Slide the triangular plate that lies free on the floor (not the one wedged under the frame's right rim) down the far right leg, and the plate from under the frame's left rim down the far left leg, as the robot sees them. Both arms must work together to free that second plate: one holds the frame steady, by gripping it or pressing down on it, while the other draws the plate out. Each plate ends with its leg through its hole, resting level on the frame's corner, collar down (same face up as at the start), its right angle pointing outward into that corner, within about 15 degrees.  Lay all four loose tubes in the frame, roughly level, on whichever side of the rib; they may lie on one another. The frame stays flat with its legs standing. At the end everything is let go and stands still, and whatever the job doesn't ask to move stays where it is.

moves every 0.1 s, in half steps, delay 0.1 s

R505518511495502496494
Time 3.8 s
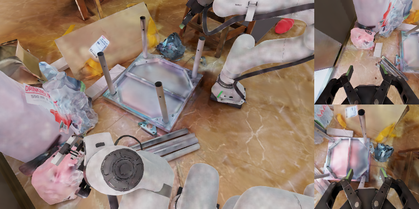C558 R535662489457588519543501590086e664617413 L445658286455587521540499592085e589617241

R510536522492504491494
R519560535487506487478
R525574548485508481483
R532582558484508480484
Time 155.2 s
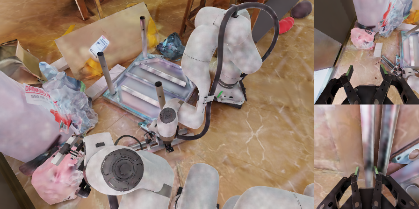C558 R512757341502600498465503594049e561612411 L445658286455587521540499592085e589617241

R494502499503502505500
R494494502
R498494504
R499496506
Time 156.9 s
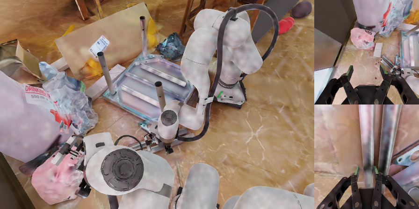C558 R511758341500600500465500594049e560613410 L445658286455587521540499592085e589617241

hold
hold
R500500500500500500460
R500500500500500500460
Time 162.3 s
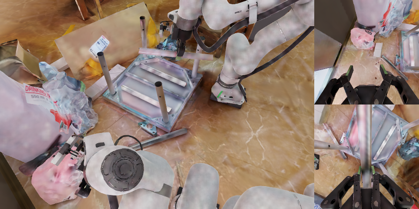C558 R525669430491600498504502600032e651601437 L445658286455587521540499592085e589617241

R443544555499522498490
R450534544499516498490
R449540542499516498490
R448546540499516498490
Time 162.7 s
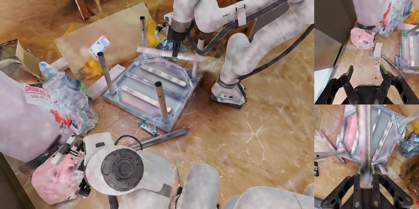C558 R521677438493600499515502599032e645598435 L445658286455587521540499592085e589617241

R447558546500518500490
R453544537498514501490
R453552537499514498490
R451556535499514498490
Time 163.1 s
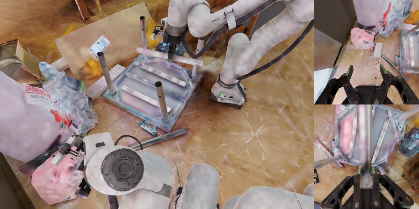C558 R517686443494600499524502597032e638595435 L445658286455587521540499592085e589617241

R448564538500514500490
R454552531500510500490
R454558531499510498490
R451562531499512498490
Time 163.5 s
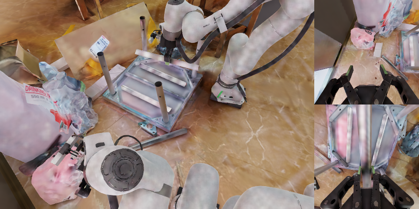C558 R514696447496600500531502595032e630592435 L445658286455587521540499592085e589617241

R449572535500512500490
R454556529500510500490
R454562529500508500490
R454566529500510500490
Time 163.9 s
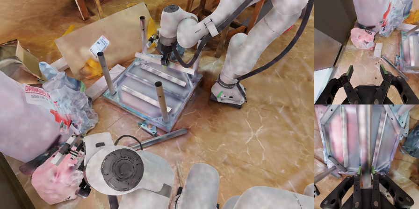C558 R511706451497600500537502593032e621590436 L445658286455587521540499592085e589617241

R452576533500510500490
R459562528500508500490
R459568528501508497490
R456572528502508499490
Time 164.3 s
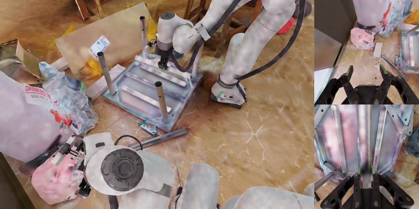C558 R509717454498600499542501591032e610590438 L445658286455587521540499592085e589617241

R453580530502510499490
R455564526500508500490
R456572525500506500490
R454576524500506500490
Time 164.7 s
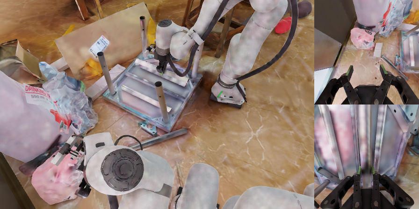C558 R508728456499600500546501589032e599590440 L445658286455587521540499592085e589617241

R452584525500506500490
R455568523
R457568522
R457562519
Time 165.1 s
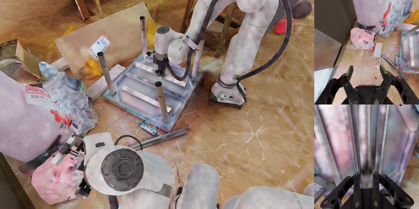C558 R506738458500600499549501587032e588592443 L445658286455587521540499592085e589617241

R459556518501502502490
R462550516
R465542516
R467536515
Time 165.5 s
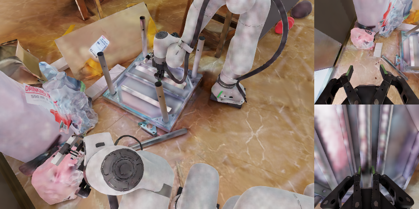C558 R505746459501600499550500587032e580595445 L445658286455587521540499592085e589617241

R468530514
R469522511
R469522511
R469522511
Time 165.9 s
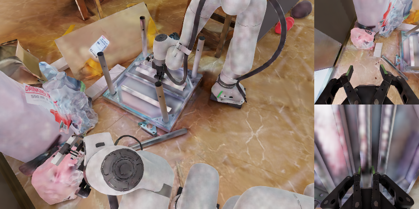C558 R505750459501600499550500586032e576597446 L445658286455587521540499592085e589617241

R469524511
R470524513
R472520512
R472514512
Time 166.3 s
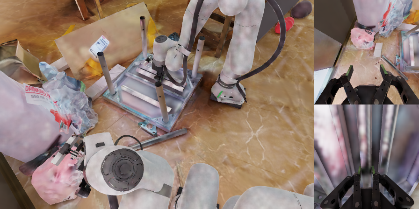C558 R505752459501600499550500586032e574598446 L445658286455587521540499592085e589617241

R472510512
R469506511
R469506511
R475506510
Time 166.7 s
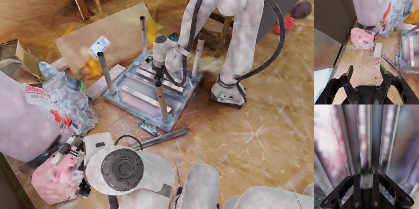C558 R504753459500600499550500586032e573598446 L445658286455587521540499592085e589617241

R483508507
R492506503
hold
hold
